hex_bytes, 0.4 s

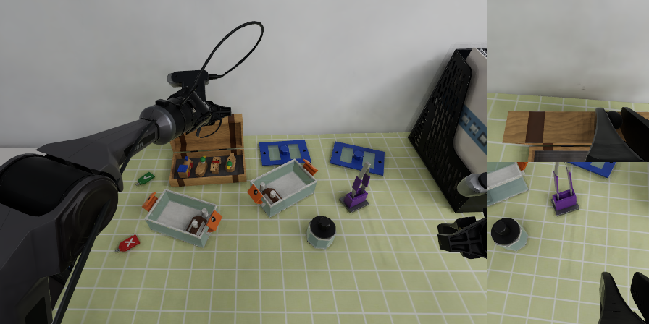R 321 403 212, -5 82 57, 100 0 9, 21. L -115 422 550, -5 64 77, 100 0 6, 15. Camera 567, -2 74 67, 100 3 0

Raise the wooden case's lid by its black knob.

800800800800800800C9B81180582980281E802FF4
